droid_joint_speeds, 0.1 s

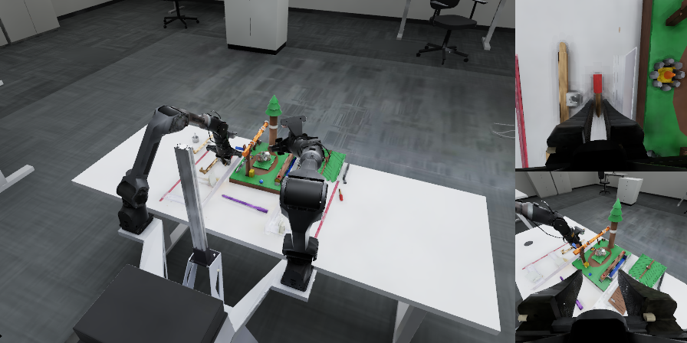R joints 9 68 -43 67 31 -81, 313 -139 279, 65 55 -53, 66 -75 1, 59. L joints -15 126 -86 3 40 -23, 456 181 13, 24 2 -97, 4 -100 -1, 16. Camera -614 -423 926, 72 31 -62, 38 -92 -1

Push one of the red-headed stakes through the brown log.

[0.00, 0.00, 0.00, 0.00, 0.00, 0.00, 0.41, 0.00, 0.00, 0.00, -0.01, -0.02, 0.01, 0.87]
